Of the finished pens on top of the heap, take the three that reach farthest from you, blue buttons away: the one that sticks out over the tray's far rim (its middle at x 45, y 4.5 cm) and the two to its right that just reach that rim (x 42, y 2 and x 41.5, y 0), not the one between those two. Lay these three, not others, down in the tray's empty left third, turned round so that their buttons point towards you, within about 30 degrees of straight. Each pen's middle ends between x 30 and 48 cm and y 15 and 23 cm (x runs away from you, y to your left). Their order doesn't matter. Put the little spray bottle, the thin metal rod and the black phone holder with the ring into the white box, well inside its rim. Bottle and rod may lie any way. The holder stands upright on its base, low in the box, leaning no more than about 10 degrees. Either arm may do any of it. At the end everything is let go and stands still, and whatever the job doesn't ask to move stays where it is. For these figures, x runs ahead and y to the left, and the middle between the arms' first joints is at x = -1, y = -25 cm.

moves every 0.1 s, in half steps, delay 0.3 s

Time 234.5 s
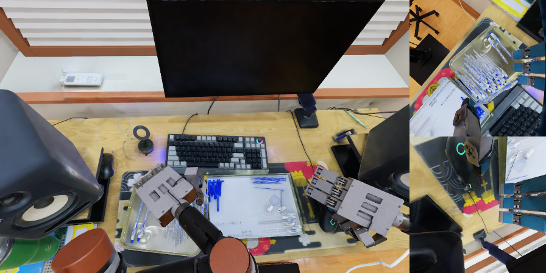C560 R604658285521588542553526419041e694643203 L491650283526592470408533521115e460618231

L446452508470430497500
L454462502480428497500
L462476498490426498500
L468508489496426500500
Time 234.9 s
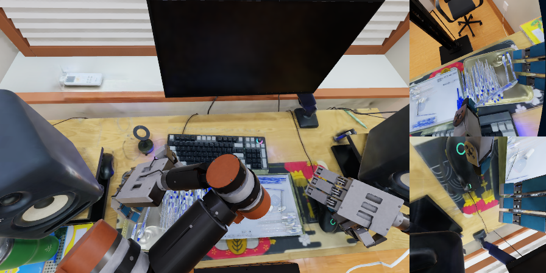C560 R604658285521588542553526419041e694643203 L480642284551580468417536456115e474603238

L475532483502424502500
L475554471502426510500e514490503
L474566461499426516500e514498503
L488568463496452510500
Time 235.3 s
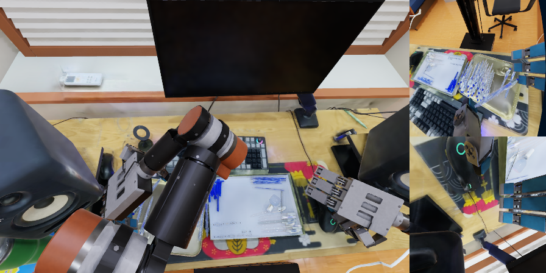C560 R604658285521588542553526419041e694643203 L471641283562578499456533416114e479588243

L491564476496474508500
L496542490498488504500
L502522496
L502510500
